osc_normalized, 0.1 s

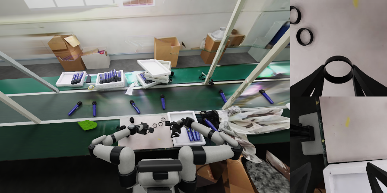R 335 -166 152, -17 42 -89, 97 -11 -23, 81. L 395 47 81, 13 -40 -91, -91 31 -27, 40. Camera -103 46 1193, 64 0 -77, -3 -100 -3

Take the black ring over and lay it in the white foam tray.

[0.017, 0.016, -0.005, 0.096, 0.049, -0.023, -0.78, -0.003, -0.047, 0.035, -0.104, -0.040, -0.015, 0.35]
